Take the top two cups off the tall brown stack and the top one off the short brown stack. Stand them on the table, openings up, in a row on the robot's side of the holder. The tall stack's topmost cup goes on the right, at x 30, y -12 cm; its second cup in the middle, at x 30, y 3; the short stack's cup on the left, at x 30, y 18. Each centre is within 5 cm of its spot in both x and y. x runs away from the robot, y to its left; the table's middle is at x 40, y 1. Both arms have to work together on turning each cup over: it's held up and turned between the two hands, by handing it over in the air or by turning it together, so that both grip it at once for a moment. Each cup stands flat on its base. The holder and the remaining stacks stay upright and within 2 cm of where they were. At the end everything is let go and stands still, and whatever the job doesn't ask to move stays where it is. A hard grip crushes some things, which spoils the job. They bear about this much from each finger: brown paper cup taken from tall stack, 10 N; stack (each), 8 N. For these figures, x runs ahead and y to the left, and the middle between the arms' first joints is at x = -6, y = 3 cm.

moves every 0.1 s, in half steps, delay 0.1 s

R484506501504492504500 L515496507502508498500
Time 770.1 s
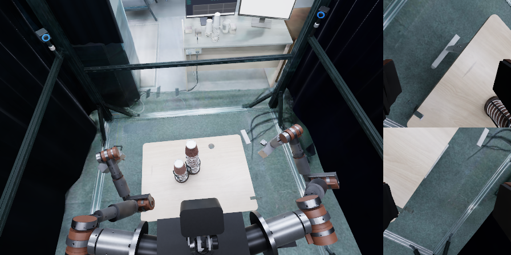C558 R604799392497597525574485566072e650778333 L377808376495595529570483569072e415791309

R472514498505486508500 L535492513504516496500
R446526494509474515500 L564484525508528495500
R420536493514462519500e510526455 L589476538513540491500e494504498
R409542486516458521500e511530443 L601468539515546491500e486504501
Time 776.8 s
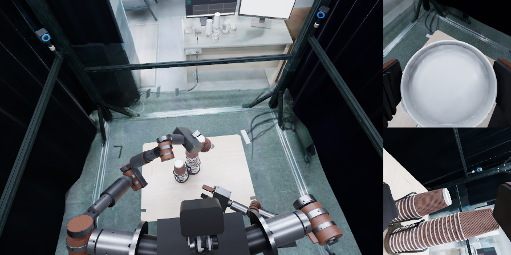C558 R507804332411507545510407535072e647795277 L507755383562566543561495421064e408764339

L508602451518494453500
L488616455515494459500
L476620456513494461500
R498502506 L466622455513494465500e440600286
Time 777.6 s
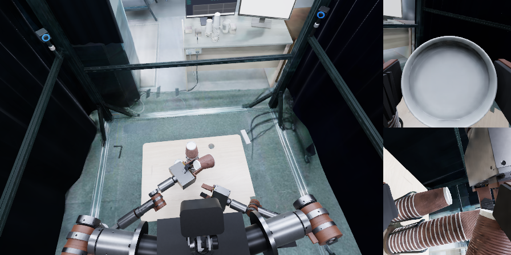C558 R506805334411508544509407535072e646796280 L500795365581506558558480421064e385805272

R490506521 L475584440510500471500
R493504515 L484558456508500481500
R497502510 L492538473503500490500
R498500504 L497514488
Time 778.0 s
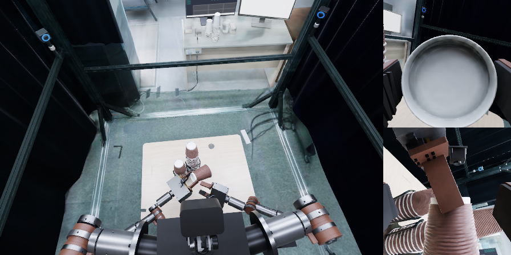C558 R504806338411508544509407535072e644796284 L496810354581487558554476419064e385805255

L500506498
hold
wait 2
R495504508
R491506517502500498500
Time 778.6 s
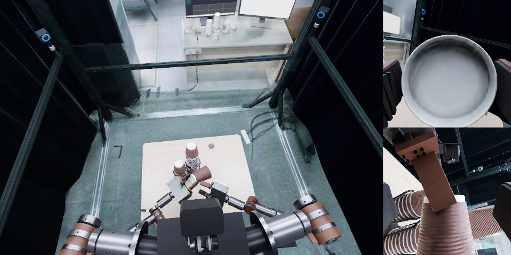C558 R504807339411508544509407535072e643797286 L496811353581486558553476419064e385805254

R483510531
R477514540
R476514542502500498500
R478512542
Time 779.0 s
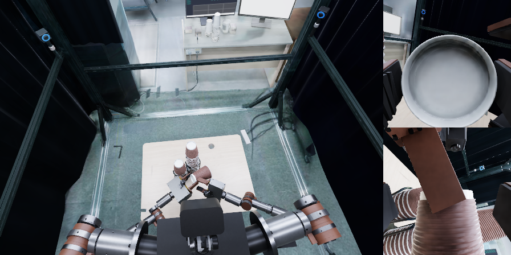C558 R500809345411509544508406534072e640797292 L496811353581486558554476419064e385805254

R483510537
R487506531
R492504519
R495502512
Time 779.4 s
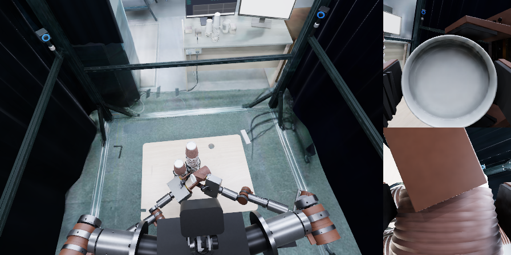C558 R497811352411509544508406534072e637797299 L496811353581486558554476419064e385805254

R498502506500500500495
R498500502500500500495
hold
hold
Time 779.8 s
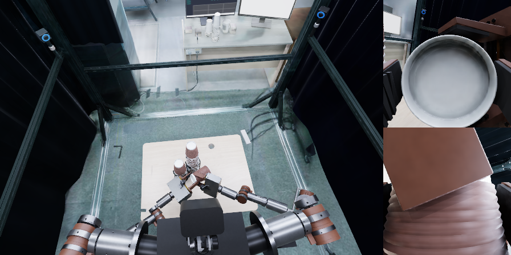C558 R496812353411508545508406533069e636797301 L495811353580486558554476419064e385805254

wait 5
L500500500500500500508
L500500500498500500508
hold
hold
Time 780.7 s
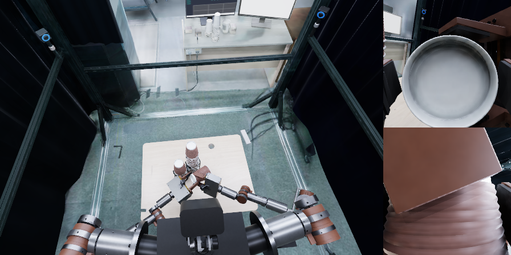C558 R496812353411508545508406533069e636797301 L495811353580486558554476419072e385805254

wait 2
L487496493
L475492486
R504506500504498496500 L462486479
R508512501509496491500 L452478472
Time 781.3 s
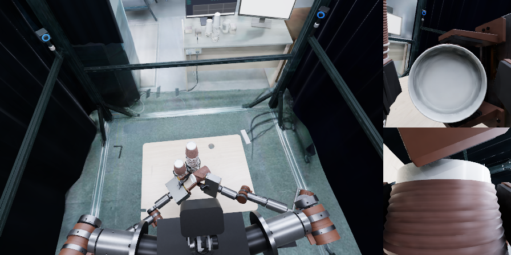C558 R496812353411509544507406533069e637797301 L492809351580485558553475419072e382805252

R518528502522494480500 L460476479
R528542500532492473500 L473474488500500504500
R534550501537490467500 L487476509497498516500
R536554501541490463500 L498482528492496523500
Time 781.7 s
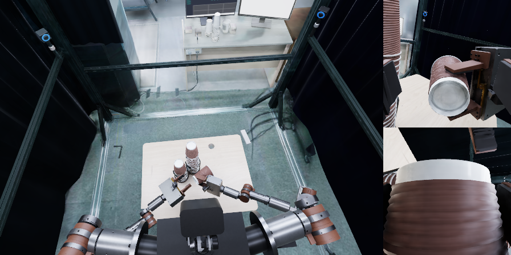C558 R502821353411518541486402511069e641795303 L484804348580492559556477420072e374803251

R538554501541488463500 L506488549489496533500
R538554501541488463500 L513496563486496543500
R538554503541488463500 L511494565486496543500
R538554501539488463500 L507494565486496543500
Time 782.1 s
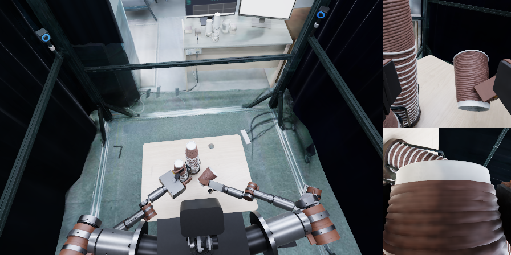C558 R509831354413528541462410481069e645793303 L486804359577519561564485424072e373803263

R538554501541488461500 L499492558484500543500
R538552501539488461500 L494492552480502543500e513468662
R538552501539488463500 L485490541479504540500
R540552503539488463500 L477484534479508540500
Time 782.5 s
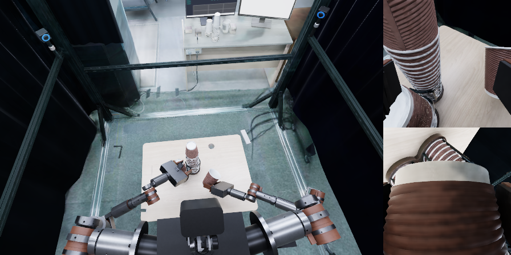C558 R518844354420541544440440447069e648793299 L483805371562557554567497426072e377797297

R540552501537488461500 L468482523477510538500
R538552501537486461500 L462476517475512536500e529438607
R534552501535488467500 L462482519473512534500e539440590
R532554501533490471500 L470484522473512532500
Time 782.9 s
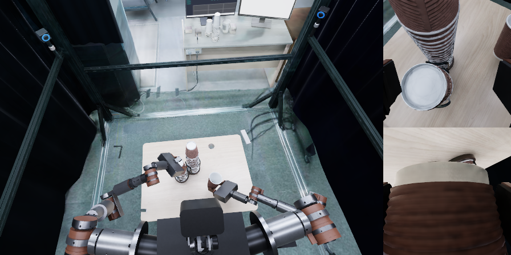C558 R526854355428548550434473430069e648794294 L475804374547580536561500421072e381786320

R526560498524492476500 L482502527484508525500
R518562498515494483500e480512478 L496516530491504517500
R510554499511498489500 L497526516493502511500
R506544501507500493500 L499522506e511512491
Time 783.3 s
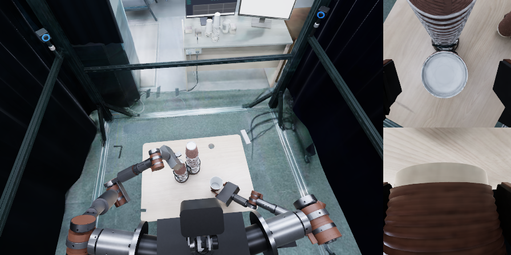C558 R531869355434551555435498424069e644797287 L472806380533591523557500418072e387777331

R502530498e488506499 L500516500e509516485
R500518498e494502505 L502508498
R498508500
R500506500
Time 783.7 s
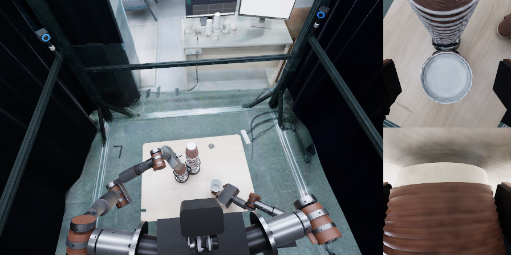C558 R531873354435551555435500424069e641798286 L472808380533592523557500418072e388778330

hold
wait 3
R500502500
R500504500
R500504500
